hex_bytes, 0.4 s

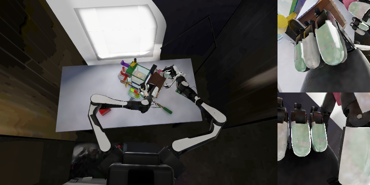R 184 993 544, -86 -9 50, -44 -37 -82, 13, tips 45 96 71, 49 57 75, 24 79 11, 36 79 -5, 51 78 -21. L 35 1010 419, -55 68 49, 80 26 53, 33, tips 20 -106 69, 22 -44 71, 16 -78 7, 32 -76 -5, 50 -74 -17. Camera 1191, 0 94 35, 100 -1 0

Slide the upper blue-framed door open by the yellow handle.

7DC7DE7FC8447D5A78FFF8008008008008008008008008008008008008008008007FA8117F17E2801818FFF80B8737E48027987DF800800800800800800800800800
